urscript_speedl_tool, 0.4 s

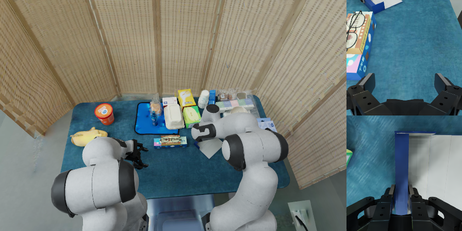R 231 1191 601, 0 100 0, 67 0 -74, 17. L -122 1110 416, 71 71 5, 8 0 -100, 85. Camera 1225, 2 84 54, 100 -3 0

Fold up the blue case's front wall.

speedl(in_tool([-0.042, 0.029, -0.107, 0.00, 0.00, 0.15]), a=5) # right
rq_move(255) # right
speedl(in_tool([-0.013, 0.016, 0.059, 0.00, 0.17, 0.00]), a=5) # left
rq_move(0) # left
